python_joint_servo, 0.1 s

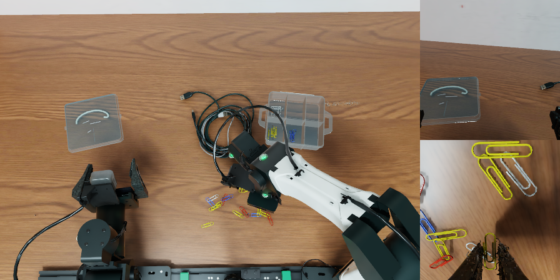R joints 42 99 57 -52 0 -30, 203 -74 31, -4 -4 -100, 94 -34 -3, 7. L joints 1 1 1 -8 -5 -3, 240 270 166, 99 11 -13, 12 -99 2, 86. Camera 41 30 897, 34 3 -94, 1 -100 -3
right.servo_j([0.738, 1.719, 0.997, -0.902, -0.005, -0.518])
right.gripper.move(0.007)
left.servo_j([0.009, 0.017, 0.015, -0.135, -0.079, -0.047])
left.gripper.move(0.086)

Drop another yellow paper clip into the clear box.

right.servo_j([0.737, 1.690, 1.026, -0.910, -0.009, -0.519])
right.gripper.move(0.000)
